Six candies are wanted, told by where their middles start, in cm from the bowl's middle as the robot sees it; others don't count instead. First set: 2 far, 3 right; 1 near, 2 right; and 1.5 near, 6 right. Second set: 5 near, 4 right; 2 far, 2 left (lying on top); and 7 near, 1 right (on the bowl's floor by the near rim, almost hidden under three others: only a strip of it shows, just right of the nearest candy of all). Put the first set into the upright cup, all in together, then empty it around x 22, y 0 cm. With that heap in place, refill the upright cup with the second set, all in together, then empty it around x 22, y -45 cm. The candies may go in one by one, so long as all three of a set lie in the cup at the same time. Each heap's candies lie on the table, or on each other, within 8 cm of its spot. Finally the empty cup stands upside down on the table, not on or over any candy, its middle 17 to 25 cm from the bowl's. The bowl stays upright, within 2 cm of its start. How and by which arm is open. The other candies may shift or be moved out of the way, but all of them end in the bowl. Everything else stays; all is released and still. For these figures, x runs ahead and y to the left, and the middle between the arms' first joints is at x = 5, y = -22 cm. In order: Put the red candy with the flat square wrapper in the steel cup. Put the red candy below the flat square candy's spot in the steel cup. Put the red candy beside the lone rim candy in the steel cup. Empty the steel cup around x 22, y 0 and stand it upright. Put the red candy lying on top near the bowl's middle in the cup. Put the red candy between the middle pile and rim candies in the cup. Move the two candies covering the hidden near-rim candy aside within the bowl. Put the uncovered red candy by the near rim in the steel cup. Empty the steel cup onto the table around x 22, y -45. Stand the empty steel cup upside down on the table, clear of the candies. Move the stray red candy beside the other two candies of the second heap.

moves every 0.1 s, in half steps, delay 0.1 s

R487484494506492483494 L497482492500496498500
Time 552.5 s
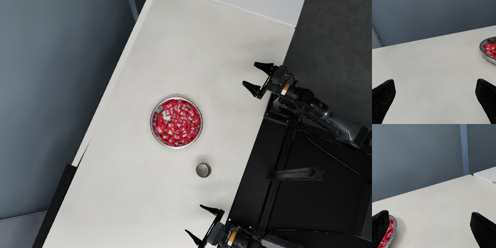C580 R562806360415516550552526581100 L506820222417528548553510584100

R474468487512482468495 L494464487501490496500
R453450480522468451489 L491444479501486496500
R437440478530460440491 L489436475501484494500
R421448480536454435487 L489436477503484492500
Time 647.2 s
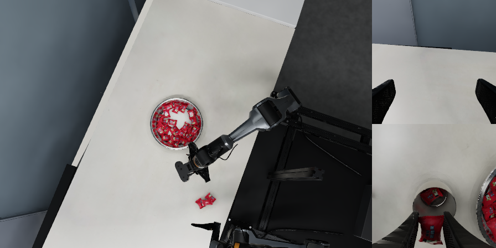C580 R509837271490599494457502590030 L501779208410538520522500598100

R496496503
hold
hold
hold
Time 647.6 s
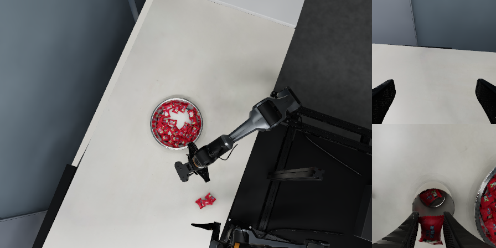C580 R508836271490599494457501590030 L501779208410538520522500598100

hold
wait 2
R490508497
R477514493
R479530495501500496490
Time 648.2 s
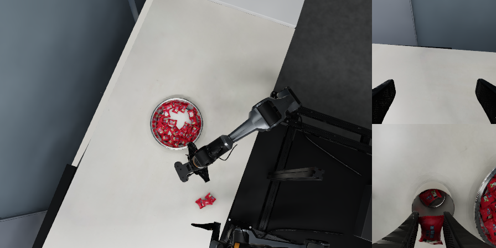C580 R507837270490599494456501590030 L501779208410538520522500598100

R488542500503502494490
R495542505505502491490
R497536506505502491490
R497520504501502496514
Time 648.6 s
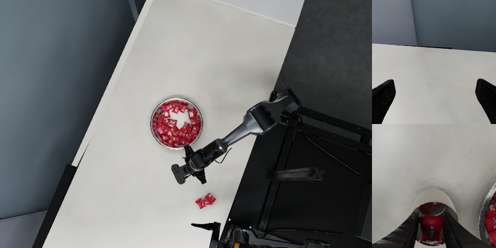C580 R506843270493600496456500590030 L501779208410538520522500598100

R499508506500502498505
R499508506
R501508506
R501508506
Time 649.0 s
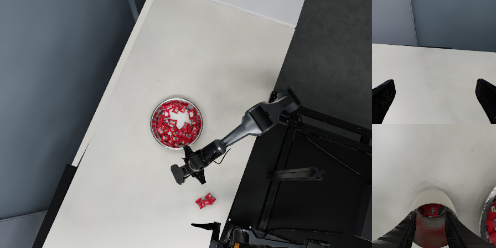C580 R506844270494600497456500590035 L501779208410538520522500598100

R501508508
R501508506
R501508506
R503506504
R503506504
R502506502
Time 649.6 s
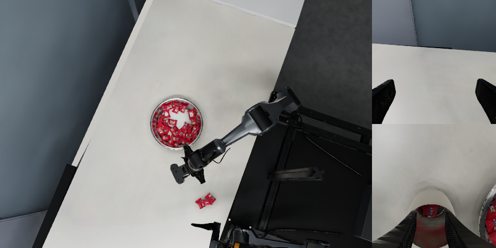C580 R505844270494600496456501590035 L501779208410538520522500598100

R502506502
R502504502
R502504502
R502504502
R502504502
R502504502
R502504502
R502504502
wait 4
R502482500498500502500
R500460500497500506500
R501446526497484508500
R496430545496468513500
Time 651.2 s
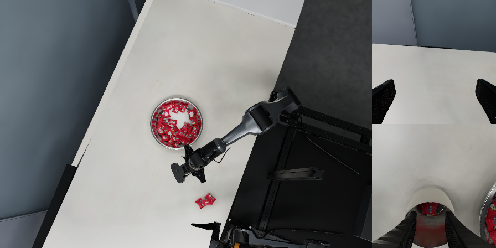C580 R507844272495600497456500590035 L501779208410538520522500598100

R488432574498446512500
R484450591501432510500
R487472599505424505506
R489482602508420503506
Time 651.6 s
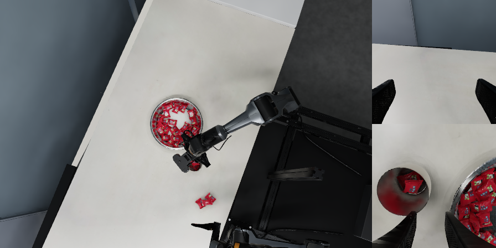C580 R507841289498600499429499570036 L501779208410538520522500598100

R489492600506420503500
R487500603506422503500
R484516591504434503491
R480528579503444504491
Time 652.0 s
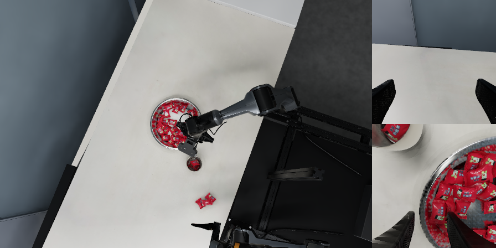C580 R509845305504600502409503540038 L501779208410538520522500598100

R477524555499460506495
R477520539499470506500
R478502517499482508500
R476488501499490510500
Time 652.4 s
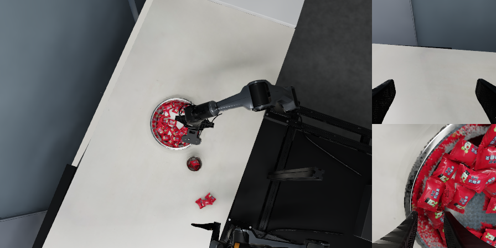C580 R509852315507600502402507520032 L501779208410538520522500598100

R477480493500494512500
R477478493498496512500
R477478493497496510500
R477476493497498510500
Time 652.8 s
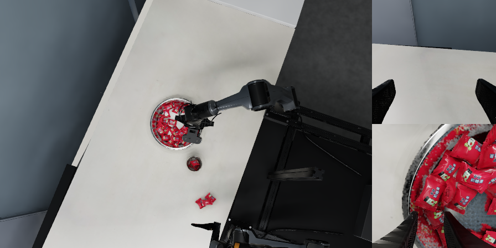C580 R509853316507600502402506518032 L501779208410538520522500598100

R479476493499498510500
R483480494499500508500
R489486495499500506500
R493492495
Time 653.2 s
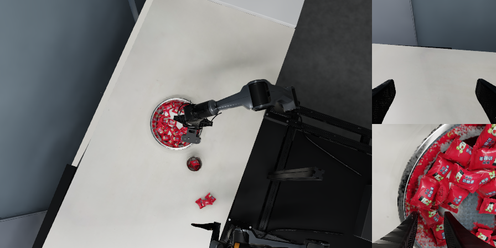C580 R507852316504600502402503517032 L501779208410538520522500598100

R497496496
hold
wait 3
R499506490500516500506
R497514480500532500506
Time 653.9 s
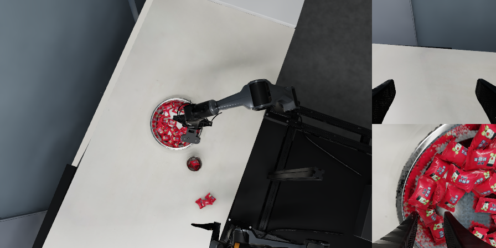C580 R507851315503600502402502518033 L501779208410538520522500598100

R494520473500544500510
R496528468500546498507
R499538478500534498500
R502542488502520498500
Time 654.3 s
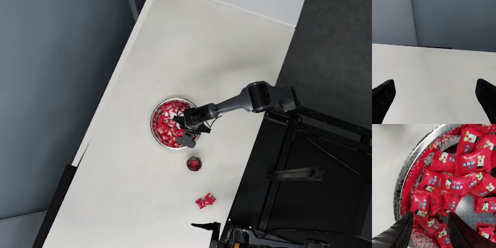C580 R505852311501600502408501538043 L501779208410538520522500598100

R503532496502508498500
R508526501
R510520503
R510518503
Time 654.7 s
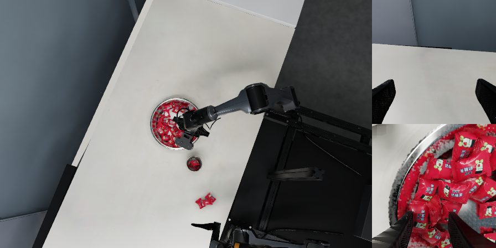C580 R504855310500600502410499543043 L501779208410538520522500598100

R510516503501500494500
R510516503501500494500
R508514503
R506508503
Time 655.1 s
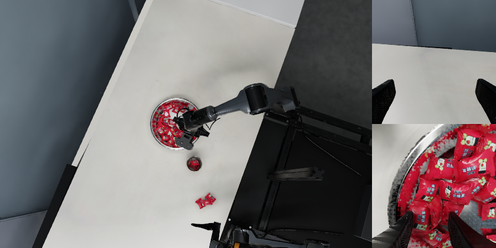C580 R505856310501600502410500543043 L501779208410538520522500598100

R504504501
hold
R496502503
R489502506
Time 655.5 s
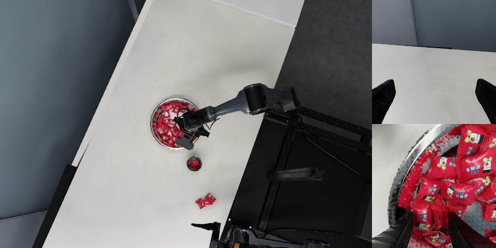C580 R505857310502600502410501543043 L501779208410538520522500598100

R483502506
R479498507
R487496508
R495498507
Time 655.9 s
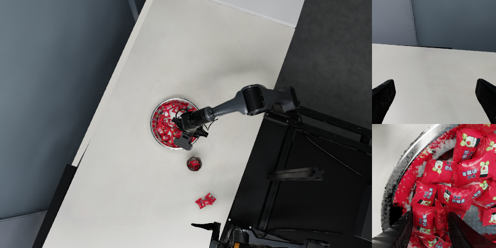C580 R503858310502600502410501543043 L501779208410538520522500598100

R501502504
R502506502
R502506502
R500504502
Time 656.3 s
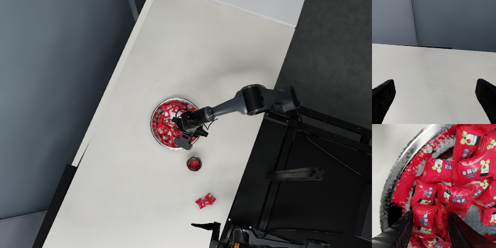C580 R504859311503600502410502543043 L501779208410538520522500598100

hold
hold
hold
R498500502500500502495
R498500502500500502495
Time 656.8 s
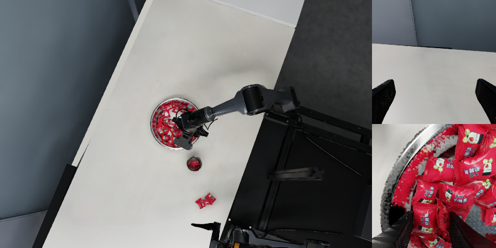C580 R504859311503600502410502543042 L501779208410538520522500598100

R498500502500500500490
R500500502500500500490
R500500502500500500490
R500500502500500500495
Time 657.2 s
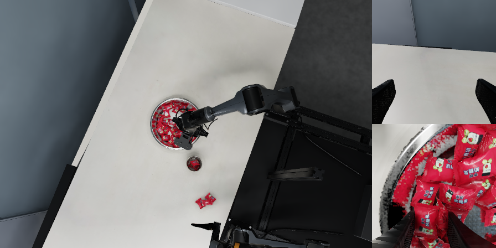C580 R504859311503600502410501543038 L501779208410538520522500598100

R500500502500500500495
R499478504500500500495
R497456506500500500505
R477452527
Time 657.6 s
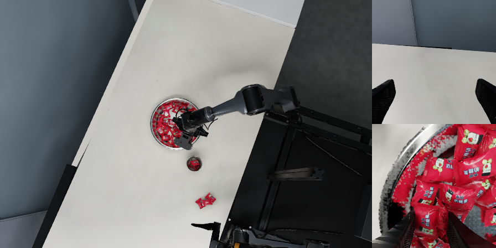C580 R504859311503600502410502543037 L501779208410538520522500598100

R457448544
R442464562499500504500
R439484573
R454506561
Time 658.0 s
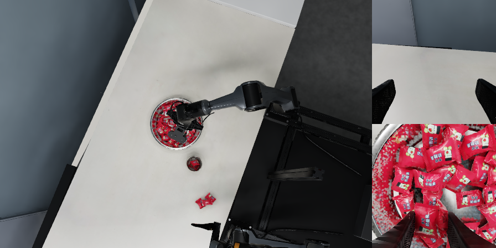C580 R495853320500600501410500544037 L501779208410538520522500598100

R468518545
R485526520
R493532507499500496500
R496520499
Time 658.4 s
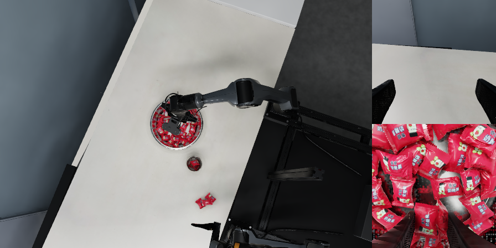C580 R492857325502600502410501544037 L501779208410538520522500598100

R494506499
R492496497
R492494497
R494494497
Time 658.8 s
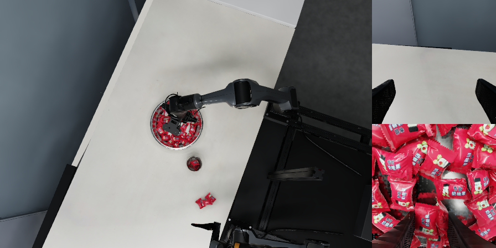C580 R493859325504600502410503544037 L501779208410538520522500598100

R494494497
R494496499
R496496499
hold
hold
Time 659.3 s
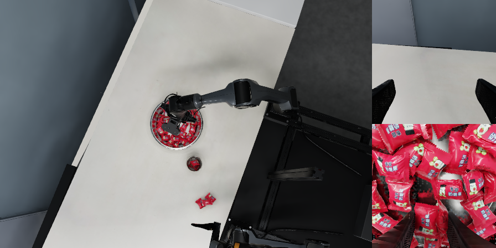C580 R492859325503600502410502544037 L501779208410538520522500598100

hold
R500500500500500500514
R500500500500500500507
hold
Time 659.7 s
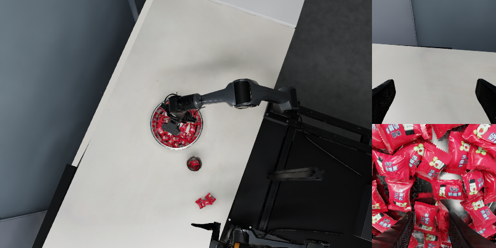C580 R492858325503600502410502544047 L501779208410538520522500598100

hold
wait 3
R500482498501500504500
R502464498501500506500
R525458478501492504494
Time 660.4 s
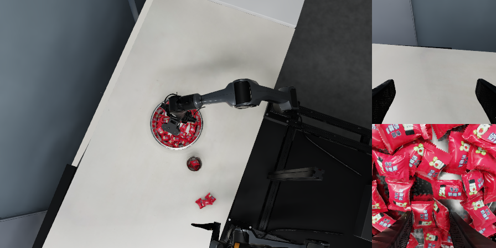C580 R492857325502600502410501543045 L501779208410538520522500598100

R553460457500484502494
R569474440500480498492
R573486430500474498494
R559492442500478498495
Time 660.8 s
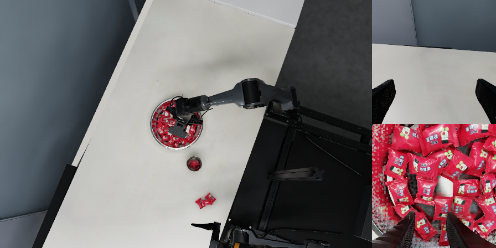C580 R499852320503600502407502538036 L501779208410538520522500598100

R545494456500484500500
R525494475500490502500
R510494487
R503496494
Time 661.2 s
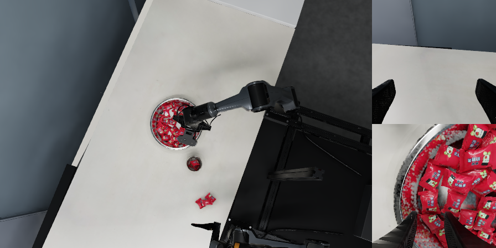C580 R506852314503600502405503530033 L501779208410538520522500598100

R503496496
R503496496
R503496496
R501496496
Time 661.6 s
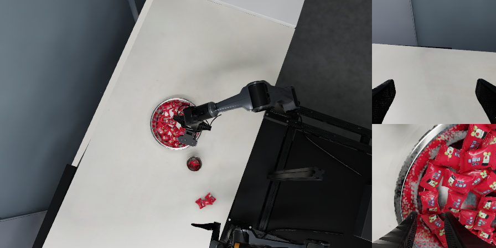C580 R506851314503600502405502530033 L501779208410538520522500598100

hold
hold
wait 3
R500518502500490500495
R498534502500478500495
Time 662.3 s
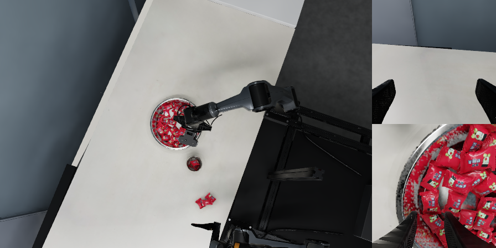C580 R506851313502600502404502529032 L501779208410538520522500598100

R498542502500480500500
R500546502500486498500
R502546502
R502544502
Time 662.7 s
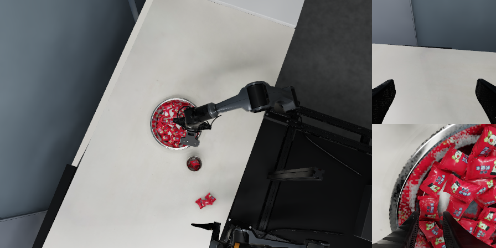C580 R506857313501600502402501519029 L501779208410538520522500598100

R502532502
R502522502
R502514502
R504512501
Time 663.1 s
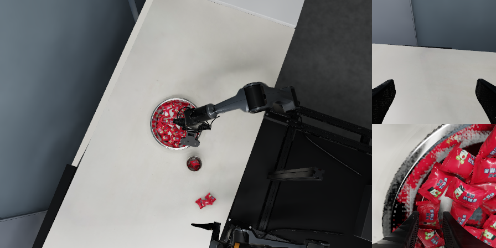C580 R506859313501600502402500518029 L501779208410538520522500598100

R504510501
R504510501
R504510499
R502506500
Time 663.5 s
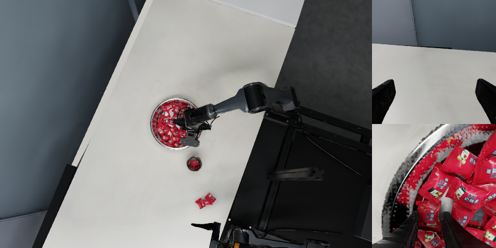C580 R506860313501600502402501518029 L501779208410538520522500598100

hold
hold
hold
R496504501
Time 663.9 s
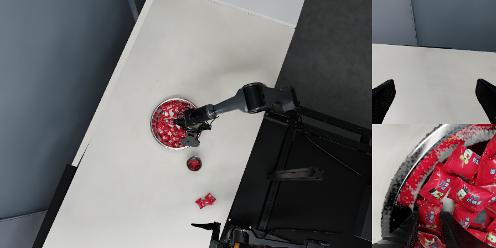C580 R506861314502600502402502518029 L501779208410538520522500598100

R492508501
R492508501500500500471
R494504499500500500471
R496504501500500500476
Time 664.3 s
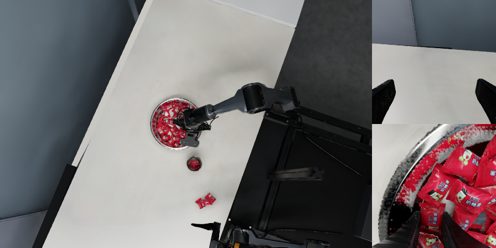C580 R506861313502600502402502518025 L501779208410538520522500598100

R496504501500500500476
R498504500500500500476
R498480500
R498456500501500504490
R498416500499502506490
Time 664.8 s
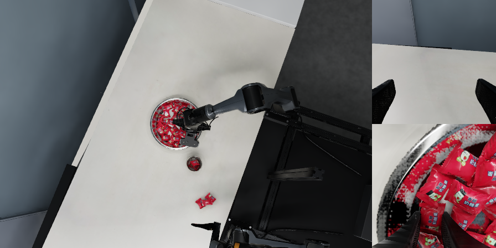C580 R506861313502600502402502518025 L501779208410538520522500598100

R498378500497502510490
R501362474496512513490
R504364451494522513490
R511396414489538511490
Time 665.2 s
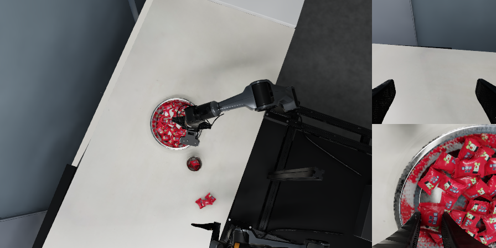C580 R504843311495600500403495522025 L501779208410538520522500598100

R515424385487546508490
R517444369485554508490
R518452364483558508490
R517474373486556504490
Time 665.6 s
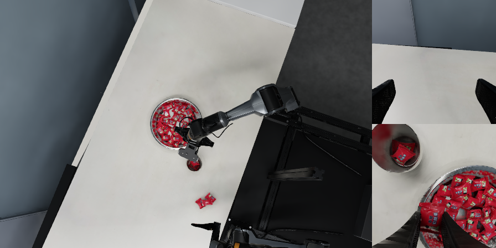C580 R506834290490599495412493547025 L501779208410538520522500598100

R515494381490552499490
R509514414496538497490
R509526444499528494490
R505516477501514496490
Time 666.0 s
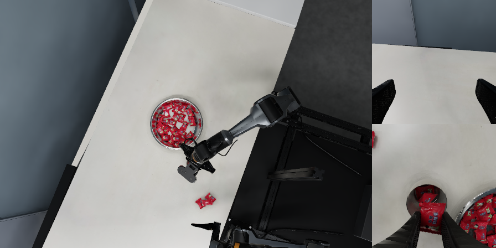C580 R508835273489599492424496564025 L501779208410538520522500598100

R500502498502508500490
R497492504
R497490504
R499490506
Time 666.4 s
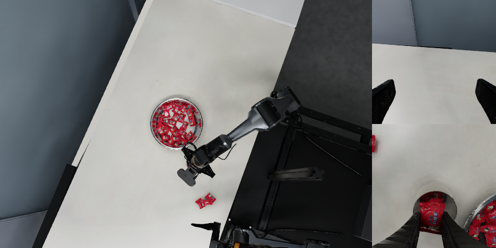C580 R508837271491599493426498567025 L501779208410538520522500598100

R499490506
R499490506
R498490502
R498492502
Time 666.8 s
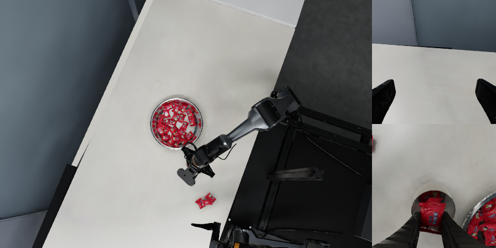C580 R508837272490599494427497568025 L501779208410538520522500598100

R498492500
R498494500
hold
hold
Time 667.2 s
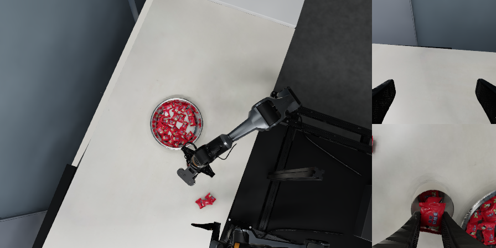C580 R508836272489599494427496568025 L501779208410538520522500598100

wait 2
R501516504503500496490
R499534510507500491490
R499550510509500489490
R499564510508500487490
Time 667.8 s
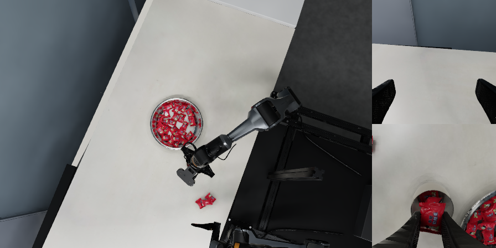C580 R508838272491600496426497568025 L501779208410538520522500598100

R499562510508500487490
R499556508507502489490
R499538508505502491514
R499524506503500496505
